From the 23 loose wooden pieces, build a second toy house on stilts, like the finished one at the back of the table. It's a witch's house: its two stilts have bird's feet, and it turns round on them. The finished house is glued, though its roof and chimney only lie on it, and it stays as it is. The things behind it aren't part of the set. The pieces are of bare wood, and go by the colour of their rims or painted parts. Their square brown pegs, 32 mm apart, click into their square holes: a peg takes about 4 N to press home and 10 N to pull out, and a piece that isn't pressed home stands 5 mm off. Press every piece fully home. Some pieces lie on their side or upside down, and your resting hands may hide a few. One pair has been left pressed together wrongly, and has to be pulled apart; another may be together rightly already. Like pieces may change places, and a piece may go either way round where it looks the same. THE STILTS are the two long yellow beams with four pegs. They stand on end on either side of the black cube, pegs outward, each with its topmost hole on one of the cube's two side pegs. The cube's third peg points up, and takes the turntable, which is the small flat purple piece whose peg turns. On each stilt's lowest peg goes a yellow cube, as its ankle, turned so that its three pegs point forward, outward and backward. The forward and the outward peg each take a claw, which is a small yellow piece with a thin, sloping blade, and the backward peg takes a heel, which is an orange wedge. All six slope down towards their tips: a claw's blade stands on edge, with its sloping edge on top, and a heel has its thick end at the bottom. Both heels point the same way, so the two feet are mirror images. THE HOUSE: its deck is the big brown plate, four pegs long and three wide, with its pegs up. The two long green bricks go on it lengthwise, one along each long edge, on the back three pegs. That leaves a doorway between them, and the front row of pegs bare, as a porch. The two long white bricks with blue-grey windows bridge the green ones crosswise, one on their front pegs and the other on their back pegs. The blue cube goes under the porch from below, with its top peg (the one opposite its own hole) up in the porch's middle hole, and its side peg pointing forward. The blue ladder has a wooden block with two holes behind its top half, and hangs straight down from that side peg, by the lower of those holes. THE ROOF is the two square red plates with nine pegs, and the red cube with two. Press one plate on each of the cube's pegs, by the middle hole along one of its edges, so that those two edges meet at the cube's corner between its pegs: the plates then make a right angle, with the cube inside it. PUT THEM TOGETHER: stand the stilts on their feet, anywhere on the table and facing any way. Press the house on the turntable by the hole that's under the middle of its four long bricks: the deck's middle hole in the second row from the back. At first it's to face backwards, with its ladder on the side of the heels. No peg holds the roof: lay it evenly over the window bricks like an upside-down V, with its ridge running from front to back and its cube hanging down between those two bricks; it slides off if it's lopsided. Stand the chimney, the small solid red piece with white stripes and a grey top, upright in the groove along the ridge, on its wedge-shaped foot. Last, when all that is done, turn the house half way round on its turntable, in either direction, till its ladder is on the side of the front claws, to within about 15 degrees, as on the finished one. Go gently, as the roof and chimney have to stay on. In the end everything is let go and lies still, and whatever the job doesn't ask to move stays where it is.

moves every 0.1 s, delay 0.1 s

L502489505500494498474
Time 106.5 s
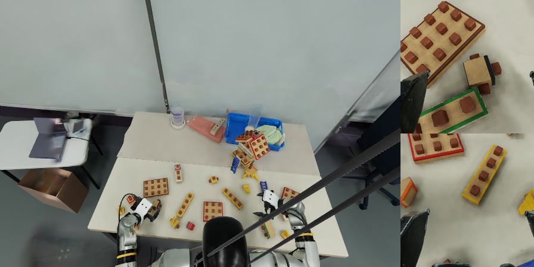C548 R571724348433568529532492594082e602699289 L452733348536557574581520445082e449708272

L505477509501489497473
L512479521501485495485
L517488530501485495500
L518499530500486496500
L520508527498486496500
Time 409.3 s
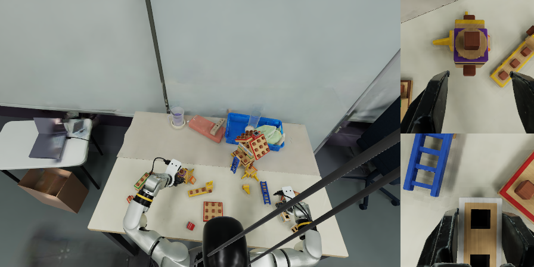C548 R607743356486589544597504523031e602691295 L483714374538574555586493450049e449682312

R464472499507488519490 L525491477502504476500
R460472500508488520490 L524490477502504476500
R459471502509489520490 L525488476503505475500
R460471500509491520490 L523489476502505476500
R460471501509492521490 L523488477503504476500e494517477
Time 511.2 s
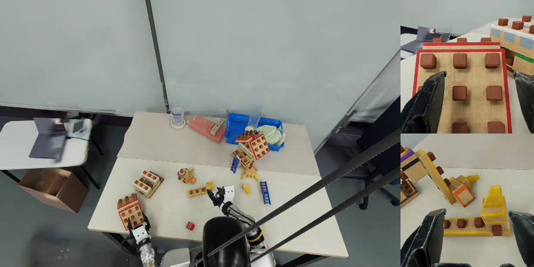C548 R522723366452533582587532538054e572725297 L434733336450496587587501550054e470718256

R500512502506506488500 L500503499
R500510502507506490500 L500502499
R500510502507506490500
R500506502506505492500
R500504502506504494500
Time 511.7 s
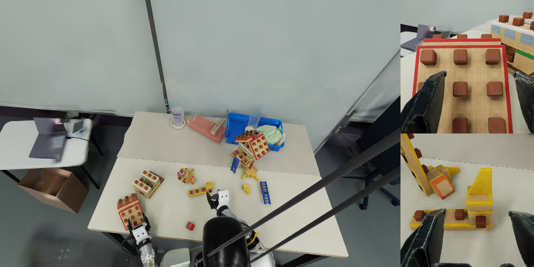C548 R522730366465534588594513532054e570726295 L435734336450498587587501550054e470718256

R500504502506504494500
R500505502506504494500
R499504502506504494500
R499504502506504495500
R499501501504502497500
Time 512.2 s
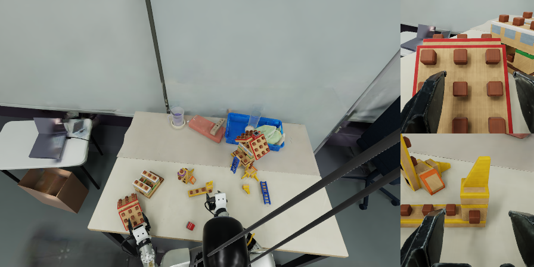C548 R523734366473531591596503527054e569727294 L435734335450498587587501550054e470718256

R499498501503501499500
R499496501
R499496501
R499496501
R499496501
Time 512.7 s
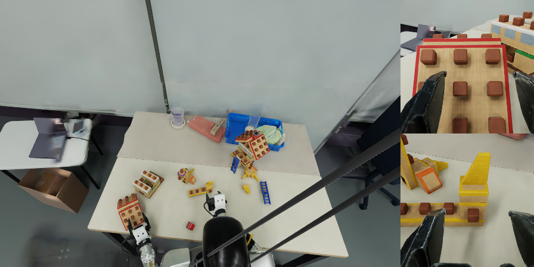C548 R523734366475530592597501526054e569727294 L435734335450498587587501550054e470718256

R499497501
R499497501
R499498501
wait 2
R496500509
R493500517502500501500
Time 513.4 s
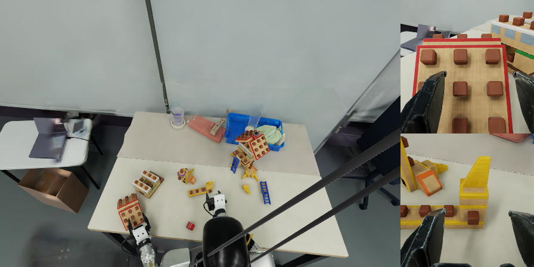C548 R522734367475529592597500526054e568727294 L435734335450498587587501550054e470718255

R496502515
R500505514
R499505514
R498505515
R500503511
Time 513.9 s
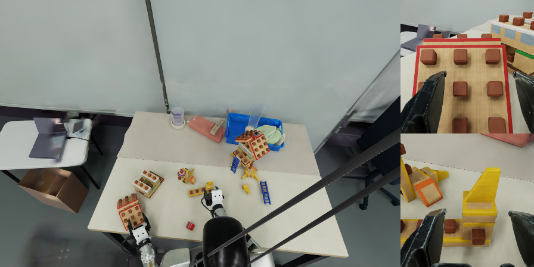C548 R520735373475527593597501526054e565726298 L435734335450498587587501550054e470718255

R501503509
R500502509
R499502509
R500501508
R500501508
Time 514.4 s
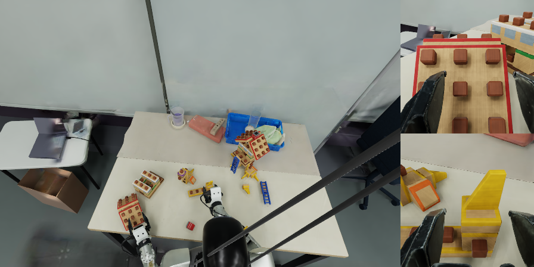C548 R519736377475528593597501526054e563726301 L435734335450498587587501550054e470718255

R500501508
R500501506
R501500504
R501498503500500500460
R501498502501500500460
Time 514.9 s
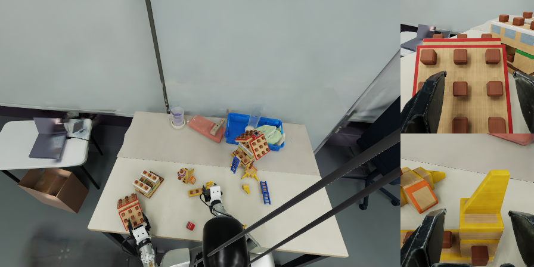C548 R519737379475528593597501526047e562725302 L435734335450498587587501550054e470718255

R501498502500500500460
R501499501500500500470
R501499501500500500470
R501499501500500500470
hold
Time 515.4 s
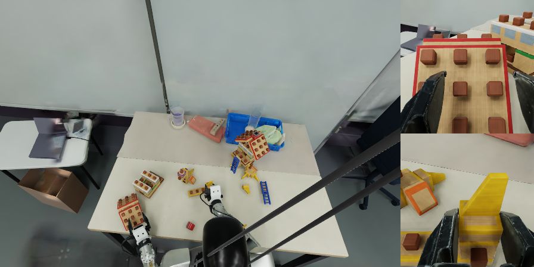C548 R519737379475527593597500526031e563725302 L435734335450498587587501550054e470718255

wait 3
R500488499501500501490 L512493503503507503493
R500476499501499502490 L524485505506514506493
R500471496501495509490 L535480507508519508500
R501474492500491515490 L538481507508520509500
R502477490500488519490 L539481507508521510500
R502479488499487520490 L540482506507521511500
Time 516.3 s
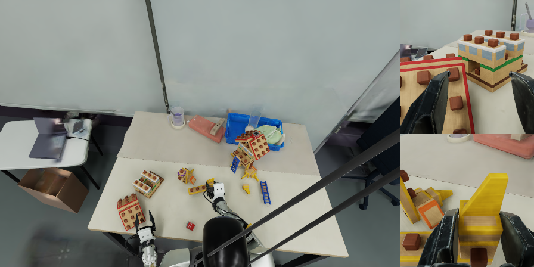C548 R520728378466524591594510532031e566725302 L445728338470486594595504531048e470717255

R502478488500487520490 L539484505507520511500
R503476488500488521490 L540484505507521510500
R503477488500488521490 L540484506508521510500
R505477488500488521490 L540484506508521510500
R505477488501488520490 L540485505507520510500
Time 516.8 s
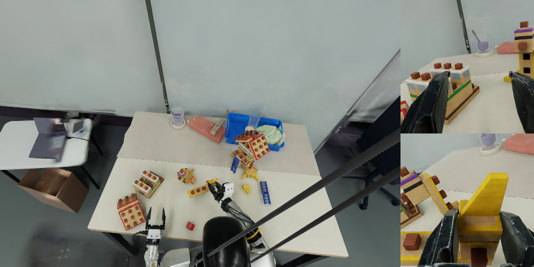C548 R520719372444512582580535549031e573725298 L462720340502472596599517503048e468717256

R505478488500488520490 L540485504507520510500
R506477488500488521490 L540484504507520510500
R507478488500488521490 L540482504508521510500
R507478488500488521490 L540483504508521509500
R508480488499489520490 L540483504508521509500
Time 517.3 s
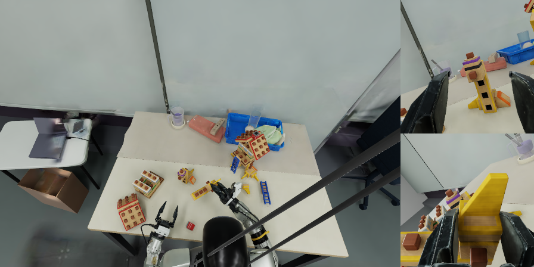C548 R522709367429493570556555562031e576724295 L478713343535465587592532477048e464718261

R508481488498489520490 L540484503508520509500
R508482488498488520490 L539485503507520510500
R508482488498488519490 L539486503507520510500
R509484489498489518490 L536486503507519509500
R507490493498492513490 L525491502504513506500
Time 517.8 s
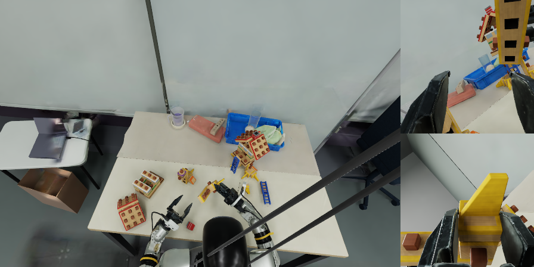C548 R524700361422472556526567570031e578724294 L495706345564462567576548456048e459719271

R506492495498494512490 L521493502503511505500
R506492495499494511490 L519493502503510505500
R506491495499494511490 L519491502504510505500
R505494496498495509490 L515493502503508504500
R504495498499497506490 L510495502502506502500
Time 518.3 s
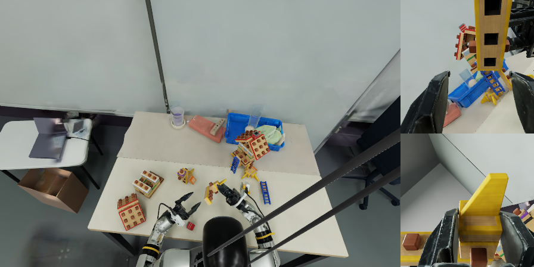C548 R525695358422460548508570571031e578723294 L504703345577465554563557447048e458719279

R504495498499497506490 L508495502502505502500
R504495497499497506490 L507496502502504502500
R505494497499496507490 L507496503502504502500
R504494497499496507490 L507496503501504502500
R504495498499496507490 L507496503501504502500
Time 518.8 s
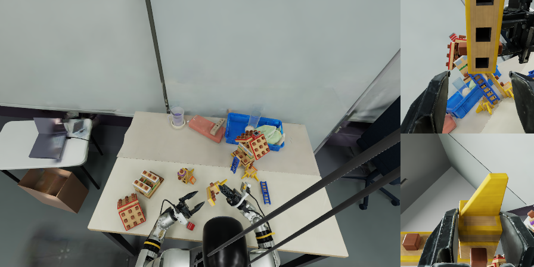C548 R526692357423454544498570571031e578723294 L508701345582466547557561445048e457719283

R504495498499497506490 L505496502501504501500
R504497500499499505490 L503496502
R503499501499500503490 L500497502
R503500501 L499497502
R503501501 L499497502
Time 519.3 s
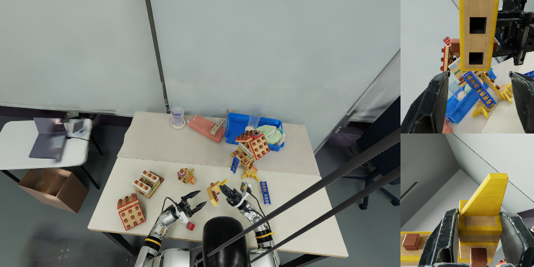C548 R527691356424450541492570571031e578724295 L510701346584467543554562443048e457719285

R503501501 L499497502
R503501501 L499498502
R502501501
hold
hold
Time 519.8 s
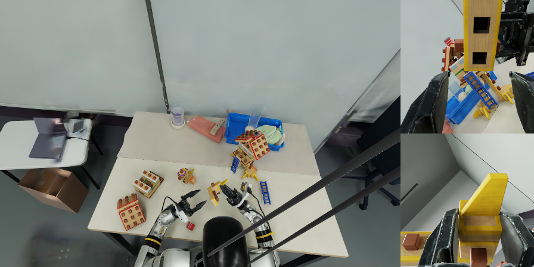C548 R527691356425449542491571570031e578724295 L510700346584467543554562443048e457719286

hold
L506497502
L512495504
L514495505
L514496504
L511497503
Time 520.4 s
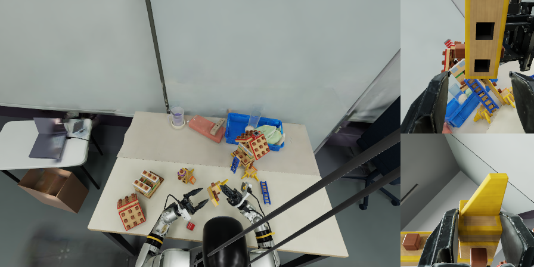C548 R527691356425449542491571570031e578724295 L513699348584466543554562443047e458719288

L510497503
L509497503
L509497503
L509497502
L507498501
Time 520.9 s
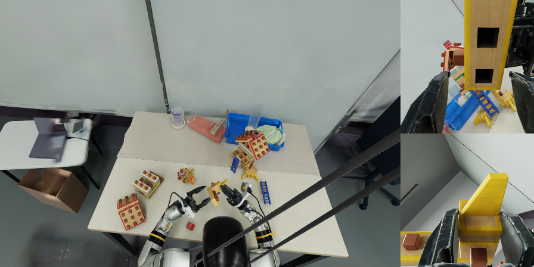C548 R527691356425449542492571570031e578724295 L517697350584467543554562443047e459720290

L504499500
L503499500
L503499500501500500460
L502499500501500500460
L501499500501499500467
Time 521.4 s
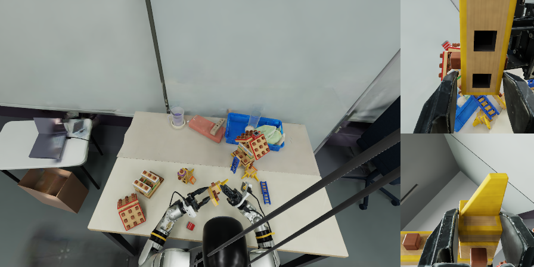C548 R527691356425449542492571570031e578724295 L518697350584467543553562443032e460720291

L500498500501499500470
L500498500501499500470
L500499500500500500470
hold
hold
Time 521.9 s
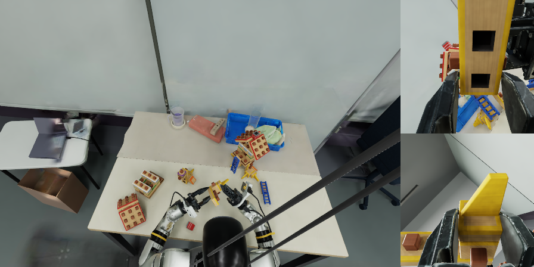C548 R528691356425449542491570570031e578724294 L518697350584467543554562443031e460720291

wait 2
R500503500499500499520
R500504501498500499520
R510510496498500500517
R520513491
R526518492499504495506
R526518496499507490506
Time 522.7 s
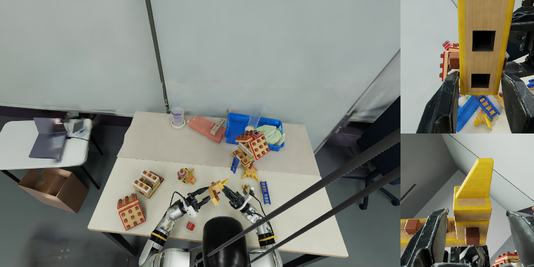C548 R531695354424452544493573568051e580723291 L518697350584467543554562443031e460720291

R523518502498510485500
R520516505498511482500
R519517508498511481500
R519517510498512480500
R519518511497512480500
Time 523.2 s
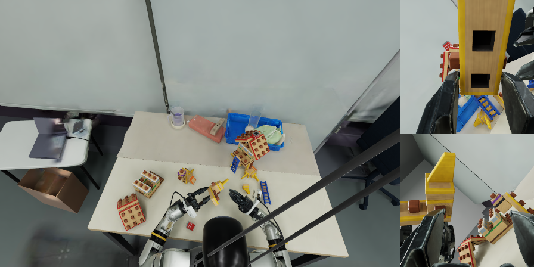C548 R540705355421473556520575563055e587719285 L518697350584467543554562443031e460720291

R519518511497512480500
R520518511498512480500
R520518511498512480500
R521518512497513480500
R521518512497513480500
